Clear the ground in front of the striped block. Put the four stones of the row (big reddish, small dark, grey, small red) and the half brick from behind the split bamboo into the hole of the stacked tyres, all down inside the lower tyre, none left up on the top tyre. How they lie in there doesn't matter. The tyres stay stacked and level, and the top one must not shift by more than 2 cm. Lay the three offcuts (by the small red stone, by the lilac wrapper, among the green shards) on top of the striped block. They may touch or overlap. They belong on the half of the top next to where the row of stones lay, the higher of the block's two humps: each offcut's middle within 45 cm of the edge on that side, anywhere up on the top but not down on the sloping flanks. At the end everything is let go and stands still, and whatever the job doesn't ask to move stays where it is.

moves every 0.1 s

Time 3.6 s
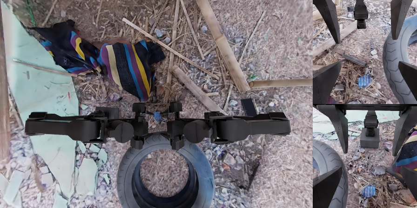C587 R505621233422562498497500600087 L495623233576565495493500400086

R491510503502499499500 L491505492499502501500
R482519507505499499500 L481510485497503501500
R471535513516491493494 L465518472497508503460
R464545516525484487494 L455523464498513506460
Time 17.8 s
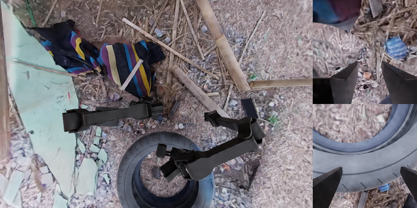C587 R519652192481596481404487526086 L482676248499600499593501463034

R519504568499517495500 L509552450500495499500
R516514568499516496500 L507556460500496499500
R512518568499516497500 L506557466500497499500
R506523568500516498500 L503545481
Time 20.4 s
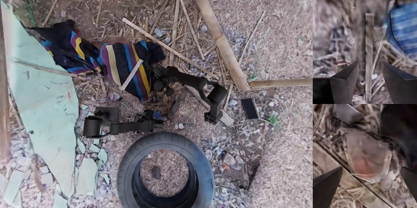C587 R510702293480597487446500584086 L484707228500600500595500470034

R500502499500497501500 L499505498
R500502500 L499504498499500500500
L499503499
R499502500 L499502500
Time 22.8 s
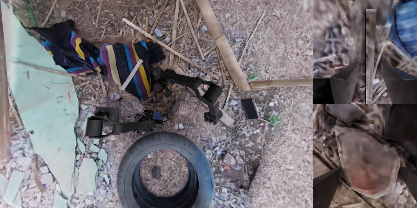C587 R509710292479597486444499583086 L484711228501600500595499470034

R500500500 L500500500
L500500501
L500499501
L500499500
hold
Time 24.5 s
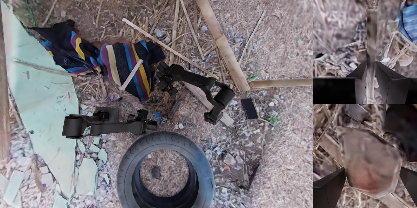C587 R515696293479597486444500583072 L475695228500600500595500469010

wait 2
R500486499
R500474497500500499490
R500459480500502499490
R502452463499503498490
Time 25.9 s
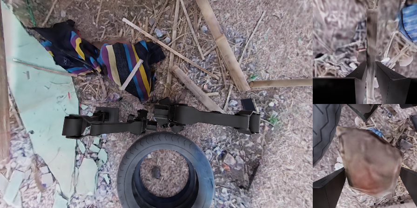C587 R517656237490599490459505591072 L475695228501600500595499469010

R505476433501508498490 L500487502
R506478432501508499490 L499475504
R505484431501509501490 L499455515500502500491
R505490429501509502490 L496444526500504501491
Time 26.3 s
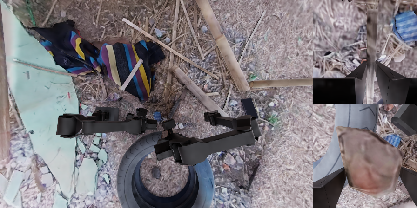C587 R519648209489599494469502595072 L475683232501600499595499469010

R506498429500509501490 L496442541500506501491
R506502429500508501490 L493448550500507503491
R506512431500508501490 L493461560499508503491
R506519432501508502490 L493471566498509502491
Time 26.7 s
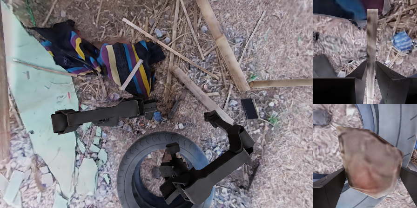C587 R522652181487599498480500598072 L472664253497600498591502460010

R507529435500508503490 L492485570498509502491
R506535438500508504490 L491492571498509501491
R506541442499507503490 L490502572497508501491
R506542443499507503490 L489508572497507500491
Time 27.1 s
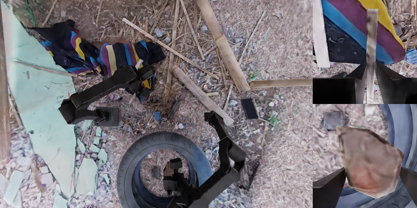C587 R525667157482598500489498599072 L469663282495600493586501450010

R506545446499507504490 L491518558498505500491
R506546446498506504490 L493526545499503500491
R505549451498505503490 L498524524
R505552455498504502490 L500518510
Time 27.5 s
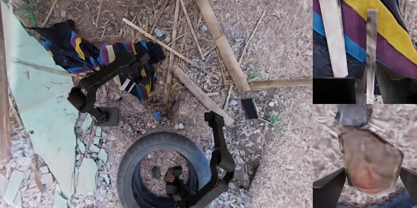C587 R528687137478597500497499600072 L467672297495600491584500446010

R503545470499503502490 L500512501
R501538482 L500510500
R499525492 L500505501500500500517
R499516498 L500501500500500500517
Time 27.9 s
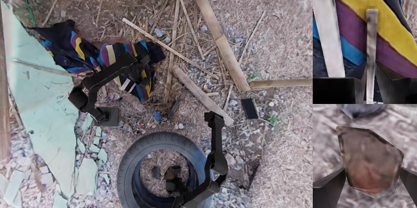C587 R529701131477597500499499600072 L467675297495600491584500446010

R498509500 L500499500500500500516
R498508500
R499505499500500501515
R499501500500500501515
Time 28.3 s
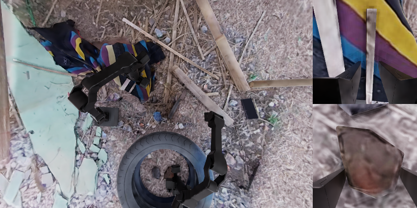C587 R528704131476597500499499600072 L467675297495599491584500446026

R499499500500500501515
hold
R500502501
R500502501
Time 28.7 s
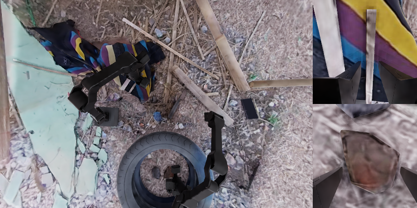C587 R528703130475597500499500600085 L467675297495600491584500446026

hold
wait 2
R499488502 L499490500
R499476503500501499500 L497480499
R491458513499504499469 L477474497500496500518
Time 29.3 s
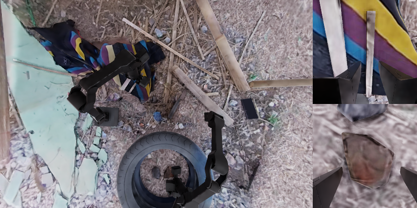C587 R528697132476597501500499600079 L465669297495600492585499447031

R482448525499507499469 L456473495500492499518
R474448537500510499483 L437485494501487499508
R471452542500511499500 L429497493502484499500
R470457546500512499500 L425508491502481500500
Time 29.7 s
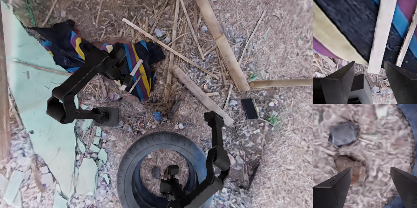C587 R517677146477597504514499599055 L440664295499600493594499465043

R468459548499514499500 L427511491502479500500
R467461549497515500500 L427517492502478500500
R467462549495515502500 L428520493502478500500
R466464551494515505500 L431528493502478500500
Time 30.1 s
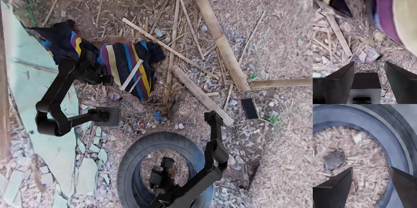C587 R506664163478597505531502595054 L415669293501600495600499491043

R465466552493516506500 L433534493503478500500
R464474555494517506500 L445548491502480501500
R464480556494516505500 L457558491502482501500
R464494557496516503500 L482565496501487501500
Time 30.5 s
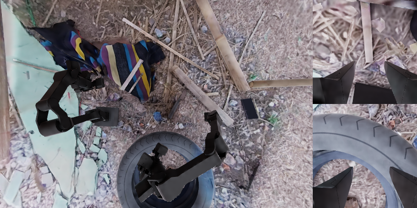C587 R489653188470595503554514583054 L391690289501600499598499521043

R463504558497516502500 L499567502501489500500
R465520555498516499500 L507553503500495500500
R468532551499516497500 L503537501
R473546542499515494500 L501517501
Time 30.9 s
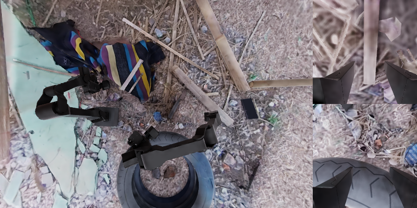C587 R477662209474596508571514569054 L392709290501600500596499528043

R478555534499514492500 L501506498
R483561524498512491500
R488565517499511490500
R494565506499509491500
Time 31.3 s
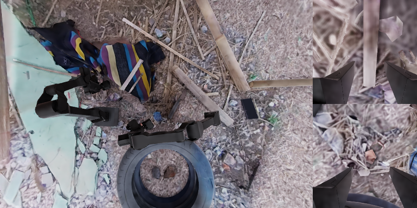C587 R472684218486599510582506557054 L393709290501600500596499528043

R498563499499508493500
R499547497499504496500
R498534499
R498515499
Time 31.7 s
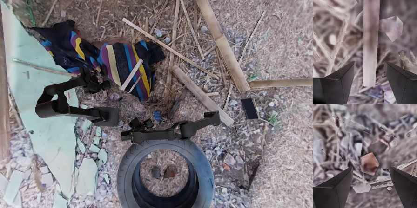C587 R472704218494599510586500551054 L393709290501600500596499528043

R499504500
hold
hold
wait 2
R499500500501499500500 L500502500
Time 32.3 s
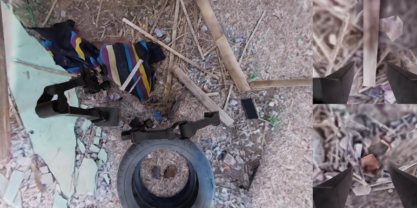C587 R472705218494599510586500551054 L393710290501600499596499528043

L500504499
R499501500501498500500 L501504499
L501504499
R500501500501498500500 L501504499
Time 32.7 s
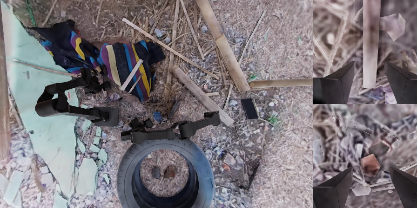C587 R471706218494599510585500552054 L393711289501600499596499528043

R499501500 L500503499
R500503501 L500502500
R499504501
R500505500 L500501500
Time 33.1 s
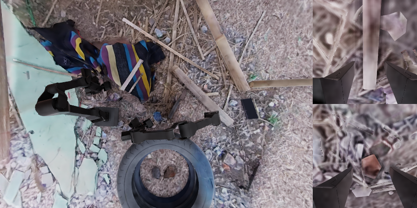C587 R471707218494599511585500553054 L393712289501600499596499528043

R500505500 L500501500
R500505501 L500502500
R500505501
R500505501
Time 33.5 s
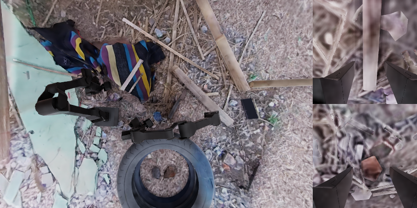C587 R471708218493599511585500553054 L393713289501600499596499528043

R500506500 L500501500
R499505501 L500502500
R499505501 L500502501
R500504500
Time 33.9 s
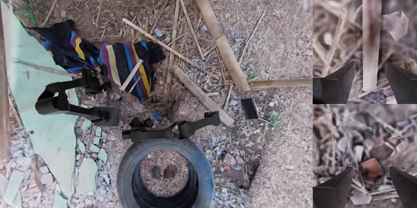C587 R471710218494599511585500553054 L393713289501600499596499528043

L500502500
L500503500
L500504500
L500504501
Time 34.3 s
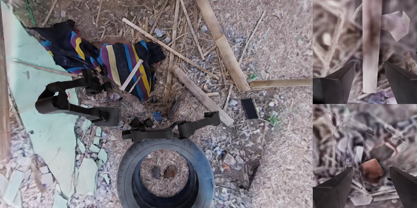C587 R471710219493599511585500553054 L393714289501600499596499528043

L500500500
L500500500
L499500500
L499499500
L500498501
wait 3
